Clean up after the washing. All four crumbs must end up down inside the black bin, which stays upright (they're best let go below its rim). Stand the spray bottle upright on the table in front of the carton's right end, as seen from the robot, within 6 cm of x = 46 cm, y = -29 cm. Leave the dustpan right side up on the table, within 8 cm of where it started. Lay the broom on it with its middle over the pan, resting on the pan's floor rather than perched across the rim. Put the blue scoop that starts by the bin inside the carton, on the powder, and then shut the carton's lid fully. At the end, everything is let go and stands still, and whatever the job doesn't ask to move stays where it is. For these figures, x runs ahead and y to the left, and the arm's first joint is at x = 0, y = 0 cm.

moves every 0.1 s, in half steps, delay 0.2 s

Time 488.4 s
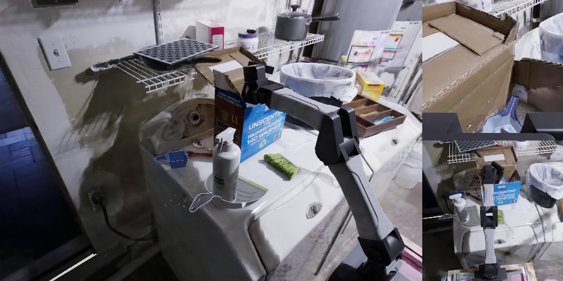C535 R540605478511527596597518484024

R501496498
R501496498
R501496498
R502494499
R499492498
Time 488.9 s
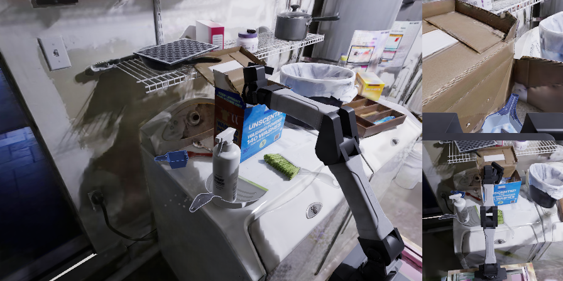C535 R540605478511527596597518484024

R499494498
R499492498
R502494499
R502460499508500500500
R500428500518500499500
R500398494522492507495
R503370487527486516495
R502364477522476529492
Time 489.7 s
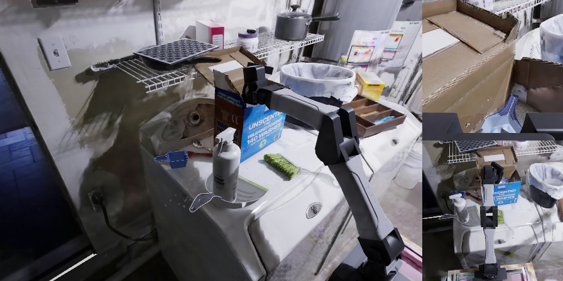C535 R540604479511525596598516485021

R498372469518468537500
R496400476513464542493
R489430482508464546500
R476454488504462547500
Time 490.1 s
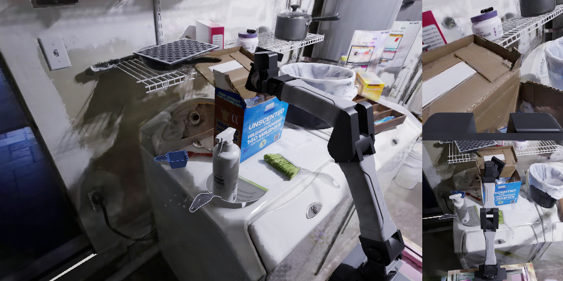C535 R541584474496516599596529499012

R465466491500462548500
R460464490501462551500
R462454487503464553500
R464446487506464554500
